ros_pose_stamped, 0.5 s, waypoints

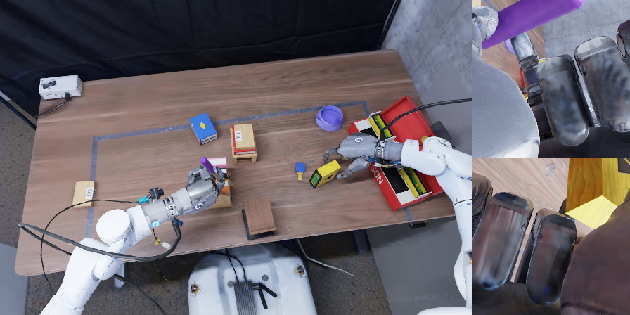R 481 -317 80, -9 22 -97, -93 -36 0, 52, tips -58 -134 241, -54 -196 241, -25 -147 137, -3 -149 134, 15 -155 126. L 480 87 230, 94 -25 -25, -14 -92 38, 13, tips -66 156 224, -70 181 226, -35 153 129, -16 156 127, 5 164 120. Camera 117 77 1038, 43 -8 -90, -18 -98 0
right_pose: {position: {x: 0.4814, y: -0.3166, z: 0.0801}, orientation: {x: -0.819, y: 0.561, z: 0.100, w: 0.067}}
right_gripper: {position: 0.0522}
right_thumb: {thumb_x: -0.0581, thumb_y: -0.1339, thumb_z: 0.2406}
right_index: {index_x: -0.0538, index_y: -0.1964, index_z: 0.2411}
right_middle: {middle_x: -0.0245, middle_y: -0.1466, middle_z: 0.1367}
right_ring: {ring_x: -0.0033, ring_y: -0.1488, ring_z: 0.1338}
right_little: {little_x: 0.0149, little_y: -0.1549, little_z: 0.1261}
left_pose: {position: {x: 0.4796, y: 0.0869, z: 0.2296}, orientation: {x: 0.789, y: 0.057, z: 0.578, w: 0.197}}
left_gripper: {position: 0.0134}
left_thumb: {thumb_x: -0.0663, thumb_y: 0.1560, thumb_z: 0.2237}
left_index: {index_x: -0.0699, index_y: 0.1814, index_z: 0.2265}
left_middle: {middle_x: -0.0346, middle_y: 0.1529, middle_z: 0.1286}
left_ring: {ring_x: -0.0157, ring_y: 0.1556, ring_z: 0.1269}
left_little: {little_x: 0.0051, little_y: 0.1639, little_z: 0.1197}

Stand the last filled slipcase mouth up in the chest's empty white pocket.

right_pose: {position: {x: 0.4761, y: -0.2996, z: 0.0894}, orientation: {x: -0.828, y: 0.555, z: 0.049, w: 0.061}}
right_gripper: {position: 0.0554}
right_thumb: {thumb_x: -0.0580, thumb_y: -0.1340, thumb_z: 0.2406}
left_pose: {position: {x: 0.4797, y: 0.0870, z: 0.2296}, orientation: {x: 0.789, y: 0.057, z: 0.579, w: 0.198}}
left_gripper: {position: 0.0000}
left_thumb: {thumb_x: -0.0670, thumb_y: 0.1546, thumb_z: 0.2244}
left_index: {index_x: -0.0694, index_y: 0.1804, index_z: 0.2262}
